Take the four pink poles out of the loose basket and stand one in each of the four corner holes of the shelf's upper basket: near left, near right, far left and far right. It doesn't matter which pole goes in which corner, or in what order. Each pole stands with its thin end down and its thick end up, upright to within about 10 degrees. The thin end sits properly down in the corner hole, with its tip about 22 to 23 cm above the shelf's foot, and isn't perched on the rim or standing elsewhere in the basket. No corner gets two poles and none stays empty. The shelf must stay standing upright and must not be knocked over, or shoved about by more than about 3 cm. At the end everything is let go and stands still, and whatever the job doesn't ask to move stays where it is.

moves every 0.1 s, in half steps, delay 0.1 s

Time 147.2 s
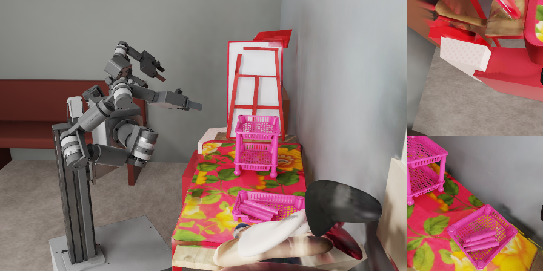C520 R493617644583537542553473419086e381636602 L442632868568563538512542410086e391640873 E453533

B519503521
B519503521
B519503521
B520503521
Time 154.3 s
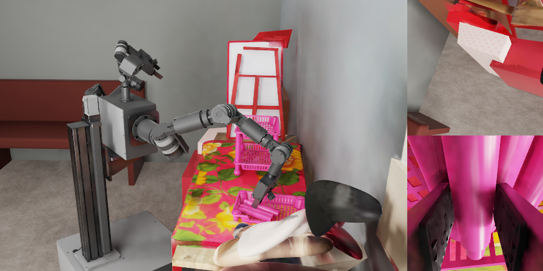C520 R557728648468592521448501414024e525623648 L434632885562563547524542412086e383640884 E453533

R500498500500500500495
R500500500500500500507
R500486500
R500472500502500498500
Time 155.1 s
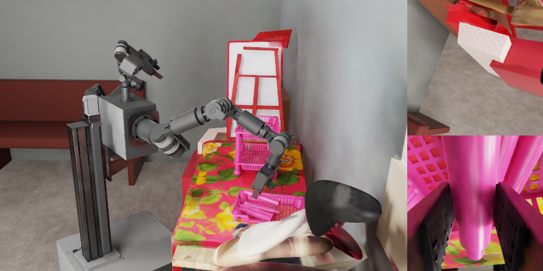C520 R557715650472593524451508413023e518615645 L434632885562563547524542412086e383640884 E453533

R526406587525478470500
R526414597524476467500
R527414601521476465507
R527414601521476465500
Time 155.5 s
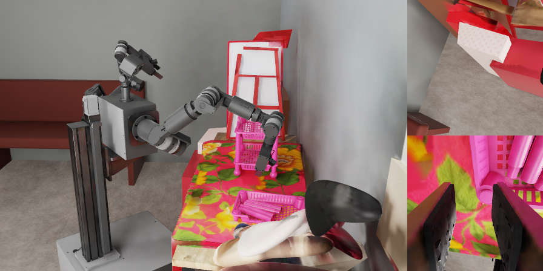C520 R562696668487592536471532410021e508604643 L434632885562563547524542412086e383640884 E453533

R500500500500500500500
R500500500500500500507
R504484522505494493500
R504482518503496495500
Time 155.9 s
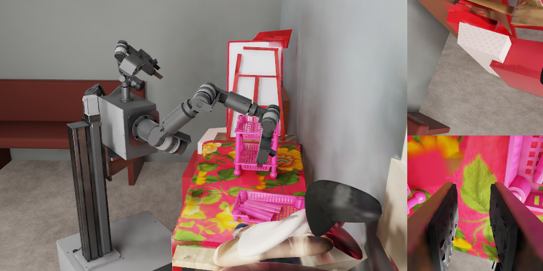C520 R564690675493591541479539410018e504601643 L434632885562563547524542412086e383640884 E453533

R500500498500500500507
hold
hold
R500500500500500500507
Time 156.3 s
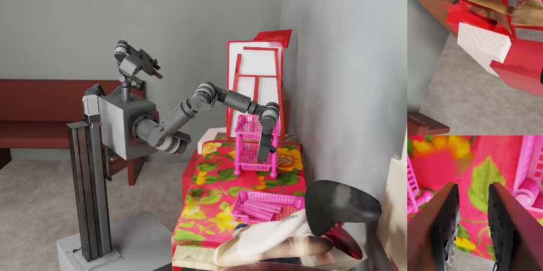C520 R564688677494591542481540410016e503600643 L435632885562563547524542412086e383640884 E453533

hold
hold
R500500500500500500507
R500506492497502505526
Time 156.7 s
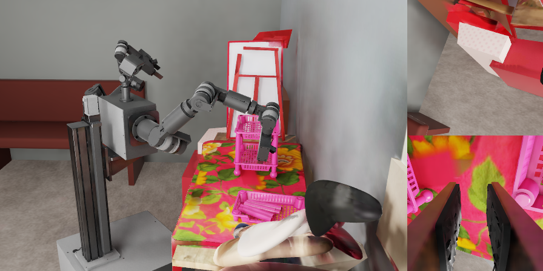C520 R564688677494591542481540410014e504601643 L435632885562563547524542412086e383640884 E453533

R501512484494504509527
R503530465486510519508
R504544448479514529500
R503562436472516534500
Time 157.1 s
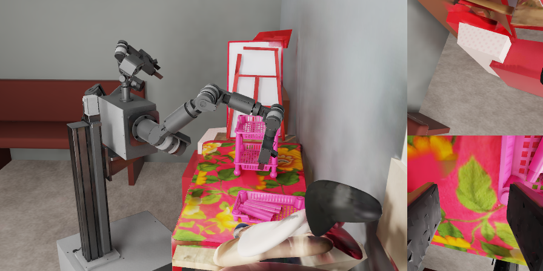C520 R565693671486593535473531409041e509605647 L435632885562563547524542412086e383640884 E453533

R504576430467518538500
R503574446475514528500
R500570463483508518500
R500546480490504510500
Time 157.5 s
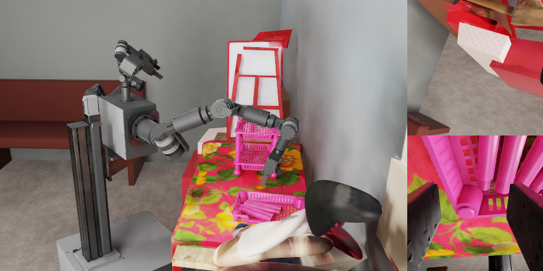C520 R566708659469593520459505409041e524619653 L435632885562563547524542412086e383640884 E453533

R498528488493504506500
R501512496
hold
hold
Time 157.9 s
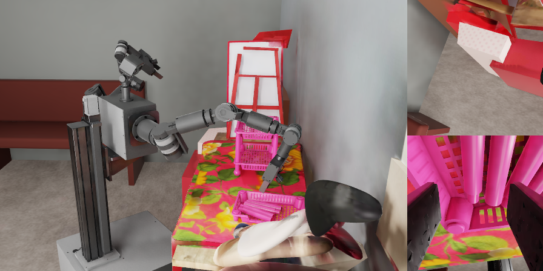C520 R566713656466593516457500410041e527624654 L434632885562563547524542412086e383640884 E453533

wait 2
R493512507
R488526513
R480546522
R474564532502500500500
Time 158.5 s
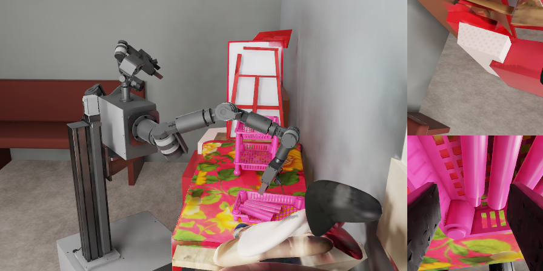C520 R564717658466592517456500410041e527624655 L435632885562563547524542412086e383640884 E453533

R486558521
R499548506
R511536494
R520526488
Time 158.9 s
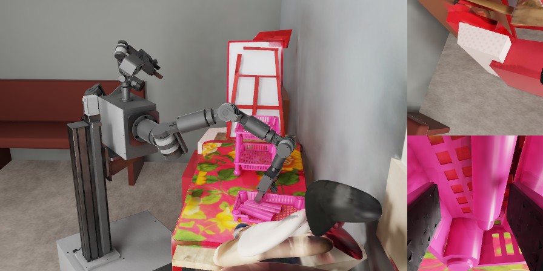C520 R562729661466592517456500410041e528626658 L435632885562563547524542412086e383640884 E453533

R515524493
R507524496
R502514498
R500504498
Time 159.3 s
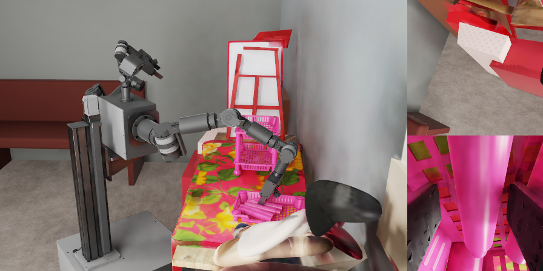C520 R565733660466592517456500410041e531631658 L435632885562563547524542412086e383640884 E453533

hold
hold
R500500500500500500495
R500498500500500500495
R500498500500500500492
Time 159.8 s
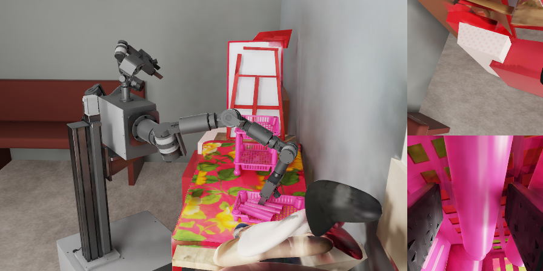C520 R565734660466592517456500410038e531632657 L435632885562563547524542412086e383640884 E453533

R500500500500500500492
R500500500500500500492
R500500500500500500492
R500498500500500500492
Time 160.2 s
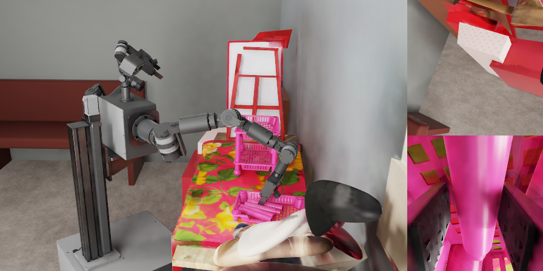C520 R565734660466592517456500410027e531632657 L435632885562563547524542412086e383640884 E453533

R500498500500500500492
R500500500500500500492
R500500500500500500495
R500500500500500500495
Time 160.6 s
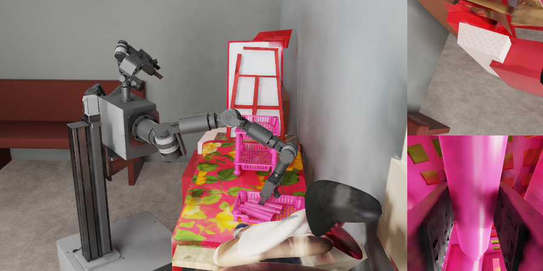C520 R565734660466592517456500410023e531632657 L435632885562563547524542412086e383640884 E453533

R500484500502500500506
R500470500
R503438505505496495500
R504410509508492490500
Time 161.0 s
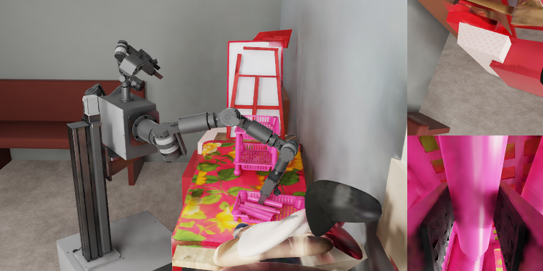C520 R565729661467592519457503410023e529628656 L434632885562563547524542412086e383640884 E453533

R510396539515486483500
R516394566522482477500
R522396585524478470500
R521400594524478466500
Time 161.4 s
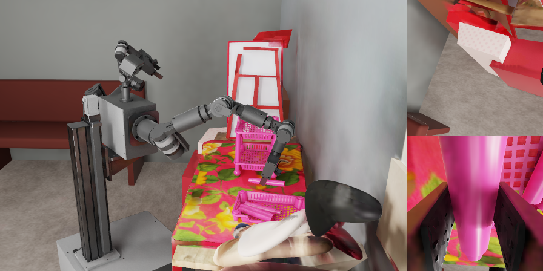C520 R567708670477593527468519407023e520614654 L435632885562563547524542412086e383640884 E453533

R522402598523478465500
R522402596523478465500
R521402594521478463500
R522402596519478461500
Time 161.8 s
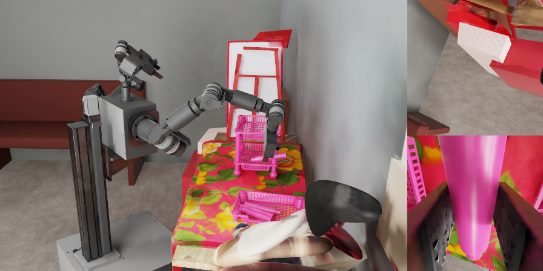C520 R572688690495591540491540409023e509602653 L435632885562563547524542412086e383640884 E453533

R522402596517478462500
R522404598514478460500
R523408599512480459500
R523408601512482459500
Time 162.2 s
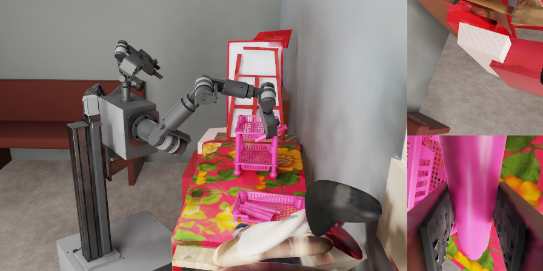C520 R576667710514585551519548415023e500595654 L435632885562563547524542412086e383640884 E453533

R524414603509482457500
R522418608509482455500
R524426614507484456500
R524434617505486456500
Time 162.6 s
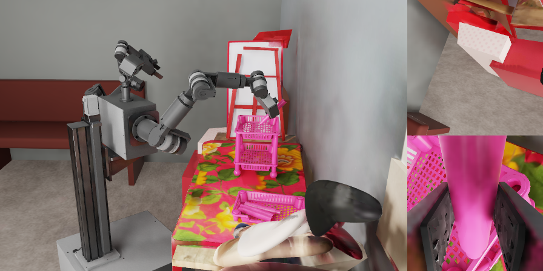C520 R582649733533573560546543422023e495592659 L435632885562563547524542412086e383640884 E453533

R525450621503486456500
R526460625503488456500
R527478629501490457500
R525494632500492459500
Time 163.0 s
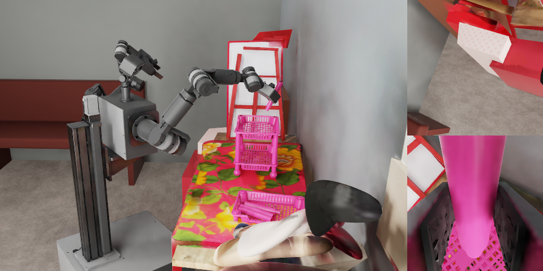C520 R588638759549557566565526429023e495591669 L435632885562563547524542412086e383640884 E453533

R527508627499494464500
R530514623499496465500
R531536598499496474500
R528554576498498480500
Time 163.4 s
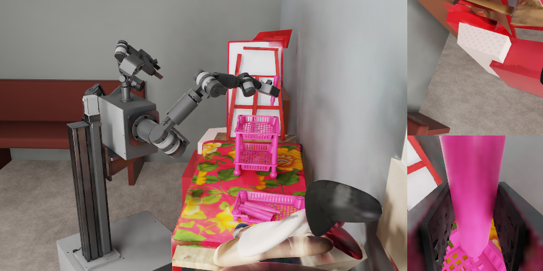C520 R594640785560543568573506432023e501598683 L435632885562563547524542412086e383640884 E453533

R529564551500500488500
R528570535
R520554518
R513534512500500498500
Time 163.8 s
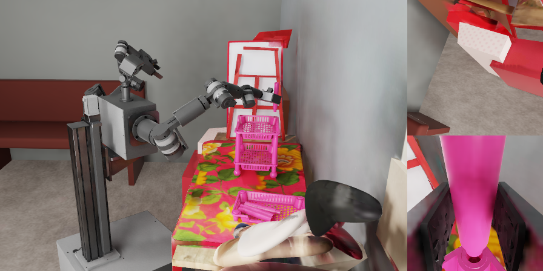C520 R599653795562539568574500432023e512607689 L434632885562563547524542412086e383640884 E453533

R506514507
R502506502
hold
hold
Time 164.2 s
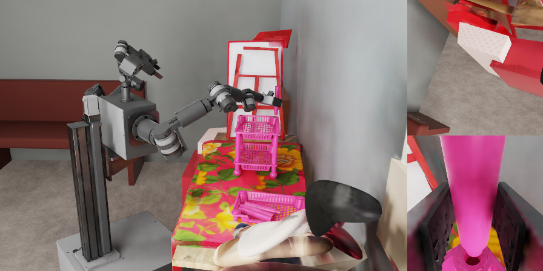C520 R601656796563538568574499432023e515611689 L434632885562563547524542412086e383640884 E453533

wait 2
R496508499
R493516497
R496514499
R500508500
